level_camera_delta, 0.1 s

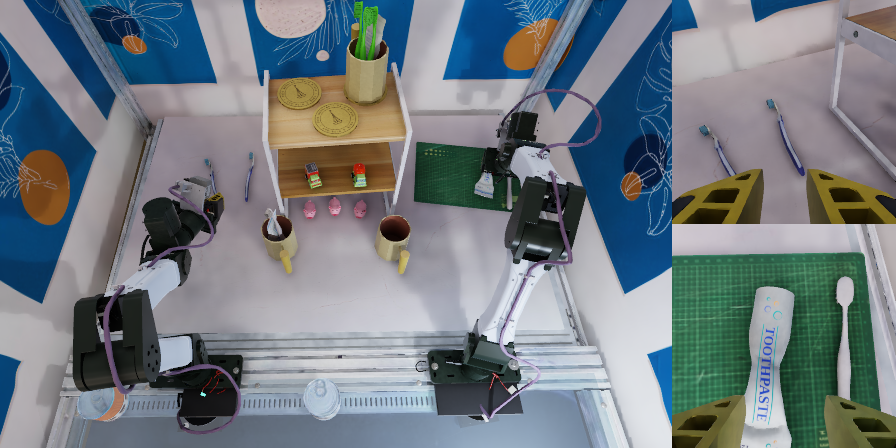R 436 874 684, 15 83 53, 98 -6 -20, 39. L -304 793 534, 27 30 91, 95 8 -31, 20. Camera 960, -1 87 50, 100 1 0

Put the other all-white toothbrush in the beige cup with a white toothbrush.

R526506484477503500499 L500500500500500500501
